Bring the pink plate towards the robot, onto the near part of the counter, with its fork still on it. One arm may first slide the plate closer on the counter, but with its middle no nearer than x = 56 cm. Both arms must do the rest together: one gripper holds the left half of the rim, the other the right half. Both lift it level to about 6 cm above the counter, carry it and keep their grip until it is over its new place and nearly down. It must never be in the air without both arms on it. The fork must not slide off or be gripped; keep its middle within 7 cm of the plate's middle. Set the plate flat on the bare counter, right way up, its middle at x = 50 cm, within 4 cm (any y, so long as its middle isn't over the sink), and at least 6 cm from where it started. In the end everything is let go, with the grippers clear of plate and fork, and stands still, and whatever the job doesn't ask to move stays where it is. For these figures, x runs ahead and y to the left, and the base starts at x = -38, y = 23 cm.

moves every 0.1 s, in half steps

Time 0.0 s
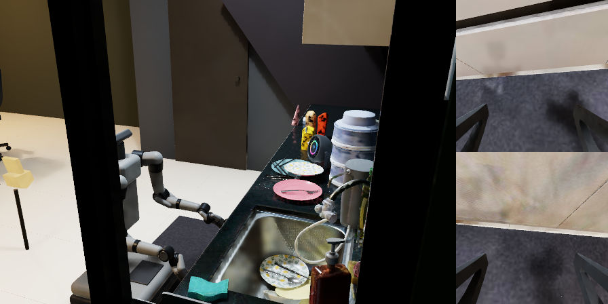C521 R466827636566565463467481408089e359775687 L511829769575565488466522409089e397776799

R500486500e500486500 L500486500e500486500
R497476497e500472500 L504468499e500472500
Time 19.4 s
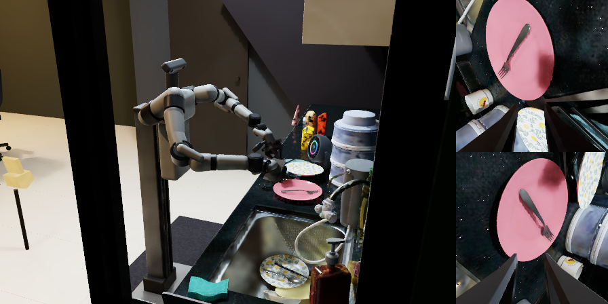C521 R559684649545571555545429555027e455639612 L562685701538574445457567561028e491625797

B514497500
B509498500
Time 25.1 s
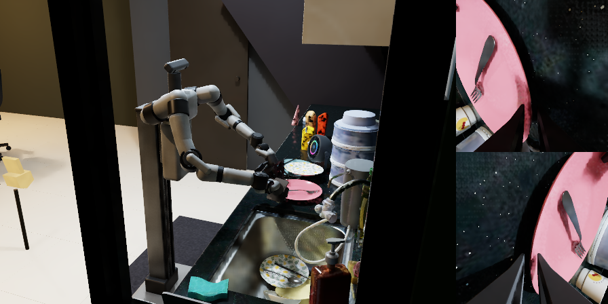C521 R563708652545571554545429555013e462650620 L564708693538575445458567562013e493644787

R500498500500500500487 L501498502500500500487
R500500500500498500494 L499502504501500502494
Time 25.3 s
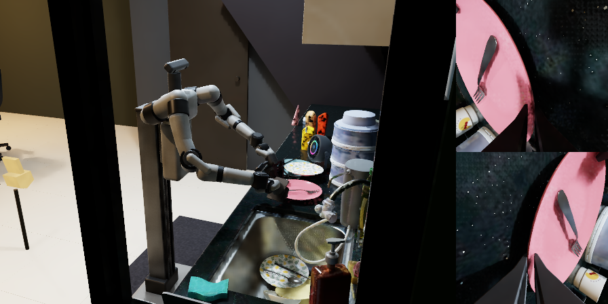C521 R563707653546570555544428554007e462650620 L564707692538574445459567562006e493644787

R500500500500498500494 L499500503501500502494
R498502501499500503494 L499500503500500500494
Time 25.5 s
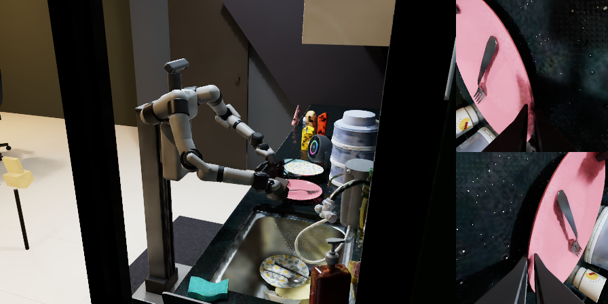C521 R563707652546570556544428554007e462649620 L564707692538574444459567562006e493644787

hold
hold
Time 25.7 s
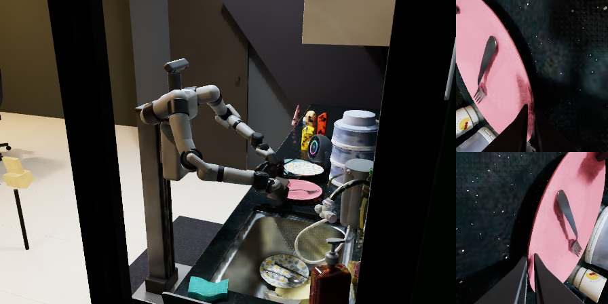C521 R563707652545570555544429554007e462649620 L564707692538574444459567562006e493644787

hold
hold
R499490498 L500490500
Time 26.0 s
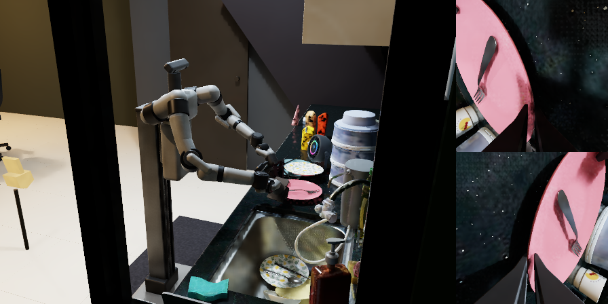C521 R563707652545570555545429554007e462649620 L564707692538574444459567562006e493644787

R499480498 L500482500
R499464496 L500462500
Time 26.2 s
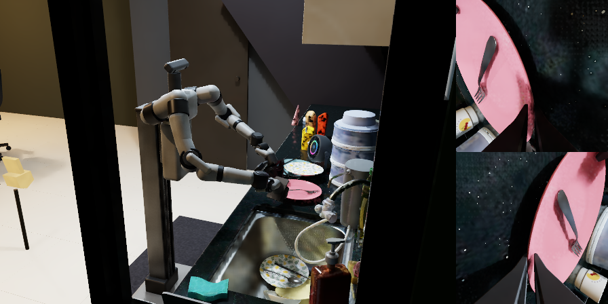C521 R562706652544571555546429554007e461649619 L563707692537574444458567562006e493643787

R501448496 L501448504
R499432496 L501430504
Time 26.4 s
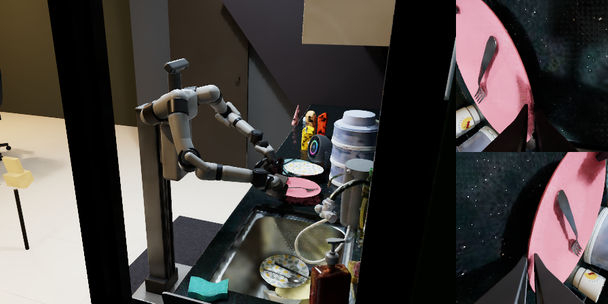C521 R562703653544571555546430554007e460648618 L563704693536575444458566562006e493642788

R493426498 L497424503
R477444500 L477442508
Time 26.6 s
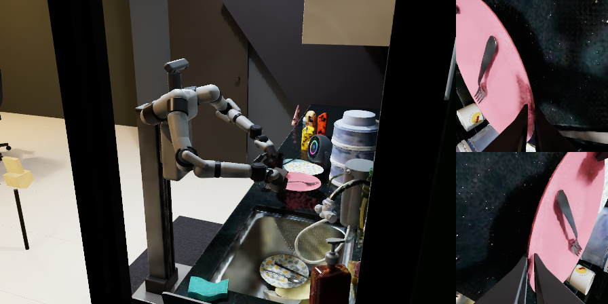C521 R561695653545571555545429554007e457645614 L562695693537574444459567561006e493636791

R461462503 L464460513
R443482508 L445480518
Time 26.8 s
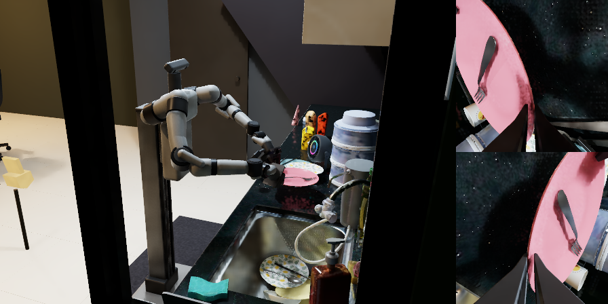C521 R557690654546570555544429554007e452644610 L558691694538574444460568561006e493631794

R429500510 L431498520
R421508511 L425504522
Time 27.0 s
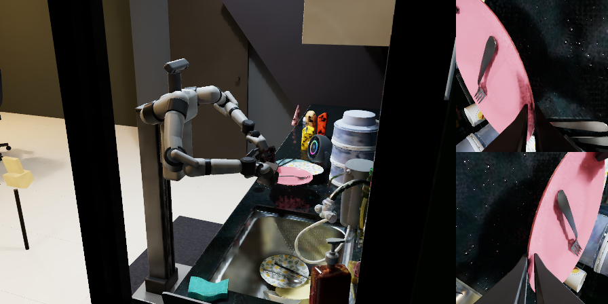C521 R550690656545570555545429554007e446643607 L551691695538574444459568561006e491627796

R423506510 L426502520e491434516
R437512508 L440508517e494446508
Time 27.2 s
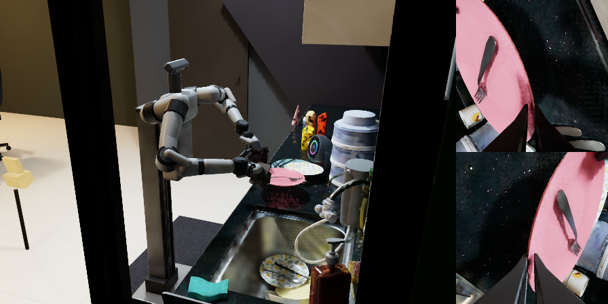C521 R544692657544571554545430555007e441642605 L544693697537574444457567561006e490623798

R450520507 L456510514
R470530504 L477522506
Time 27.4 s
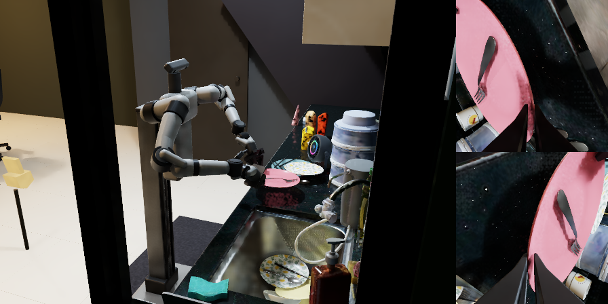C521 R538694658544571555546429554007e436642604 L539695698536575445458566562006e489620798

R480540499 L487534505
R488534502 L491532503
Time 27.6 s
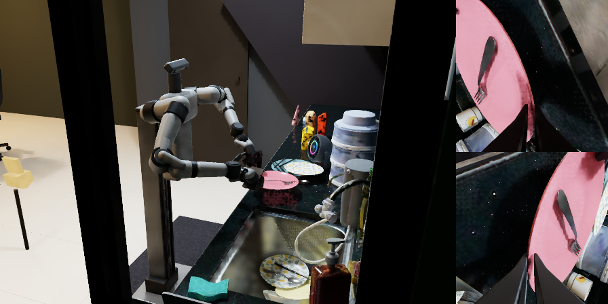C521 R536698658545570555545429554007e435644605 L537699698537574444458567562006e488623798

R494530502 L496526501e507504489
R500524500 L502522499e510498488
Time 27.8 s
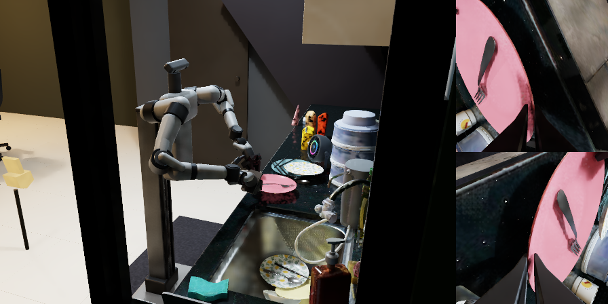C521 R535702659544571555546430555006e435645605 L535703699536575444457566561006e489624797

R504516499 L512510498
R508508497 L514502497
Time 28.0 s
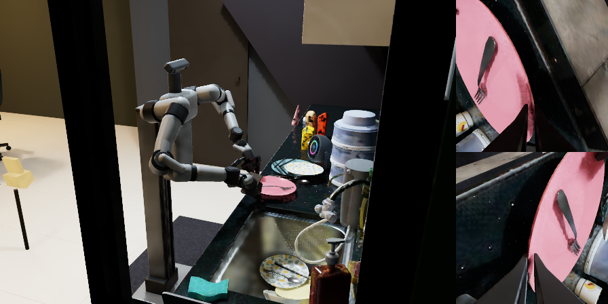C521 R535704659544571555546430554006e435647606 L535705699536575444457566562006e489625796

R506506500 L508502499
R504506501 L506504498
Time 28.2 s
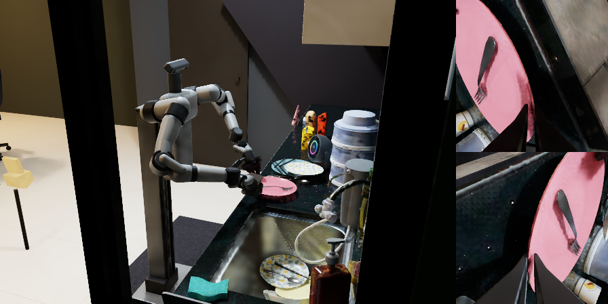C521 R535705659544571555545429554006e435647606 L536706699537575445458566562006e489625796

R504508499 L504506499
R502512499 L504510499e509496490
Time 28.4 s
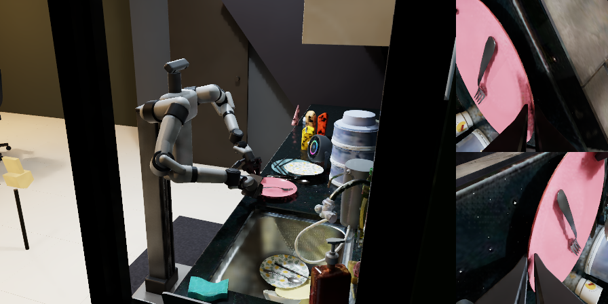C521 R536706659545571555545429554007e435648607 L536707699537574444458567561006e490626796

R502508499 L504506499e511492490
R500506500
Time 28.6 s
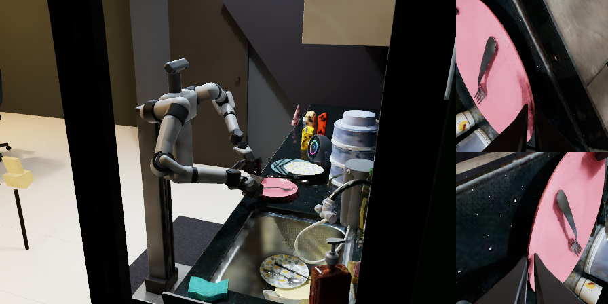C521 R536706659545570555545429554007e435648607 L537707698538574444459568561006e491625795

R498504501
R496502501
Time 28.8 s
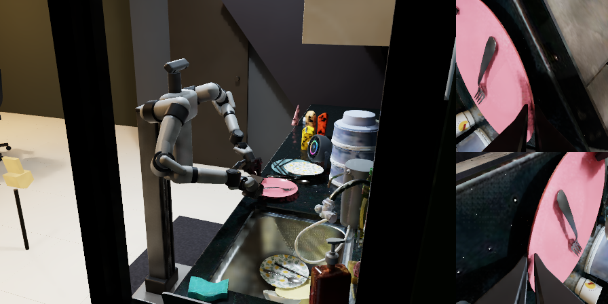C521 R536707659545570555545429554007e436648607 L537707698538574444459568561006e491625795

R496502501
R496502501
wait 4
R498500501500500500522 L500498500502498499522
R499500498500500500522 L500498500502500499522
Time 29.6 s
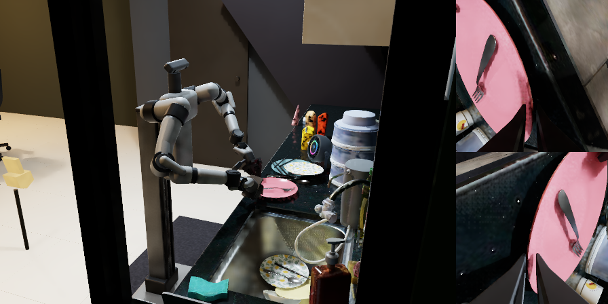C521 R536708658545571555545429554018e435649607 L537708699538575445458567562018e491625795

R500496500502500499517 L499496498500500500517
R503488503 L500490494
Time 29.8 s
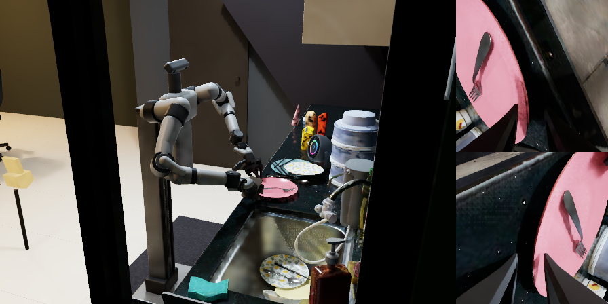C521 R535709658545571555545429554027e435649608 L537709700538575446458566562027e491625795

R504488505 L499490492
R503492501 L499494496
R503492501 L499494496
R500492500 L497492499
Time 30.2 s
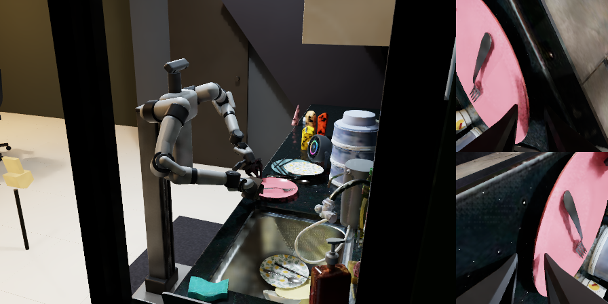C521 R535709658545571555546429554027e435649607 L537708699538575446458566562027e491625795

R499492496 L496492501
R489480487 L491478512
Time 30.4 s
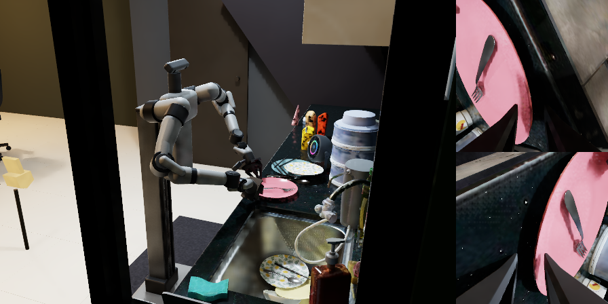C521 R535708657544571555546429554027e434648607 L537707699538574445459567562027e490624795

R482466479 L487468524
R478452461 L484456540
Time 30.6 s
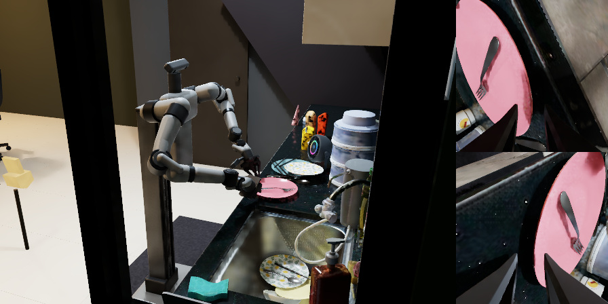C521 R532705655544571555546429554027e432645605 L535704702538574445459567562027e490619796

R474446452 L488446551e485400512
R477444449 L497442552e483398506
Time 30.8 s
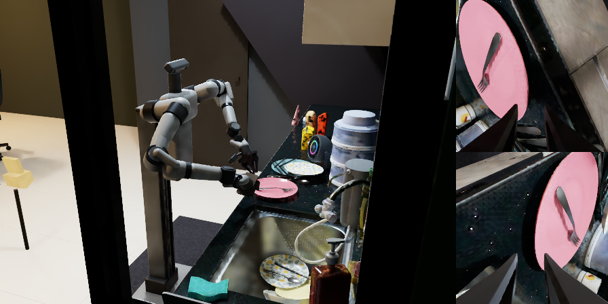C521 R530700650544571555546429554027e430639602 L532700707537575445458566562027e488610798

R481446452 L514438546
R488466472 L523456528
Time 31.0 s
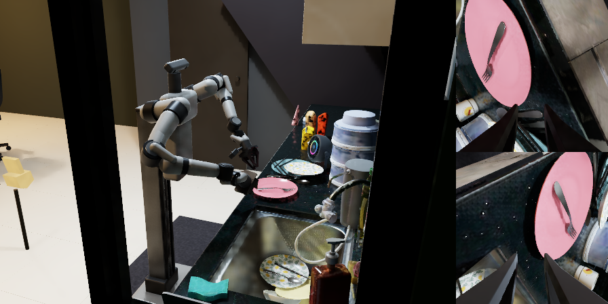C521 R528696647544571555546429554027e428635600 L533696710538575446459566562027e486604798

R497484491 L506484511
R501492504 L499494498
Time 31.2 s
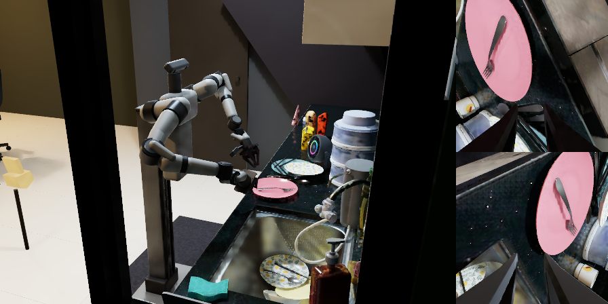C521 R527695645545571554546430555027e427633599 L534694712539575446459566563027e486602798

R504492505 L499496498
R504492505 L499496498
R501494504 L499496498
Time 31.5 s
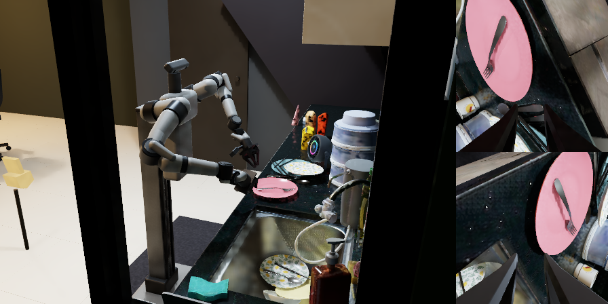C521 R527695645545571554546430554027e427633599 L534694712539575446459566563027e486602798

R501496504 L499496498
R501496504 L499496498
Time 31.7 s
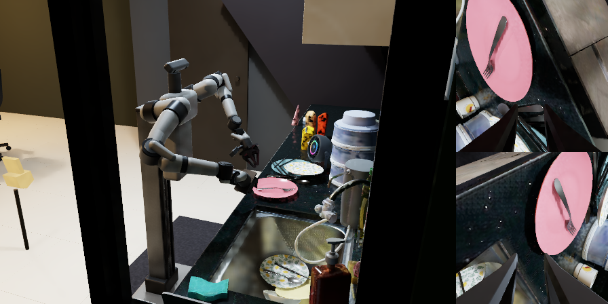C521 R528695645545571554546430554027e427633599 L534694712539575446459566562027e486602798

R501496502
R501496502
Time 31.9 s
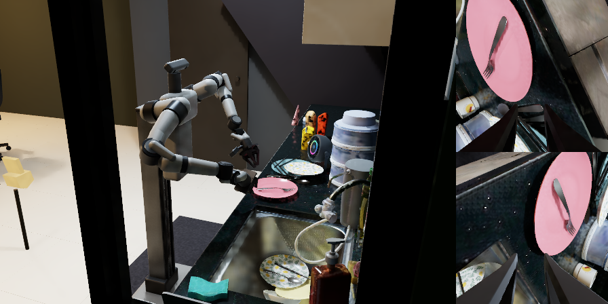C521 R528694645545571554546429554027e427633599 L534694712539575446459566562027e486602798

hold
hold
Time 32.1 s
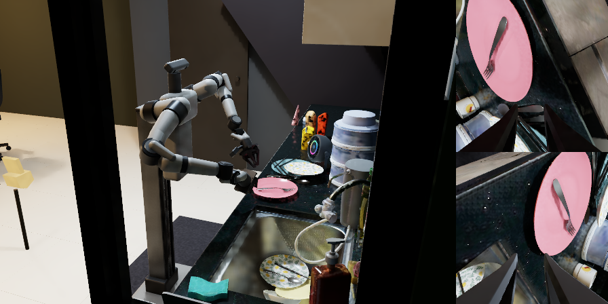C521 R528694645545571555546429554027e427633599 L534694712539575446459566562027e486602798

hold
hold
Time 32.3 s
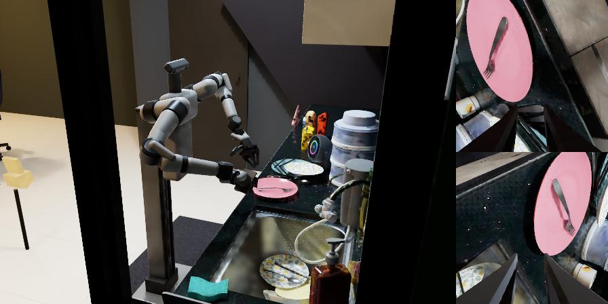C521 R528694645545571555546429554027e427633599 L534694712539575446459566562027e486602798

hold
hold
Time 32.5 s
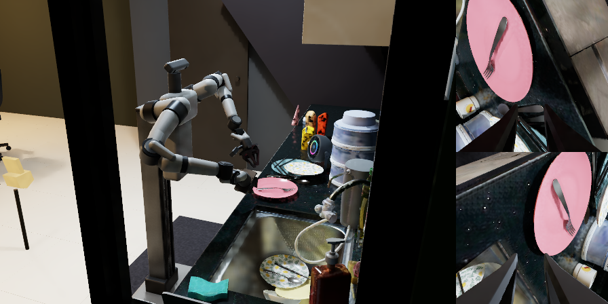C521 R528694645545571555546429554027e427633599 L534694712539575446459566562027e486602798

hold
hold
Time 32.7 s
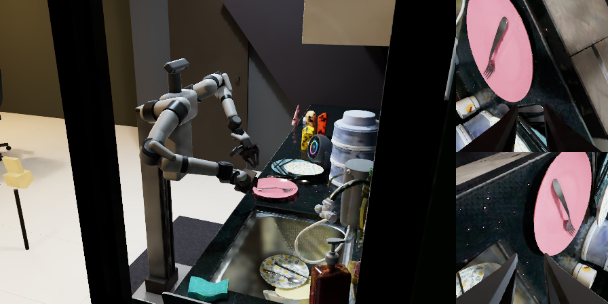C521 R528694645545571555546429554027e427633599 L534694712539575446459566562027e486602798

done
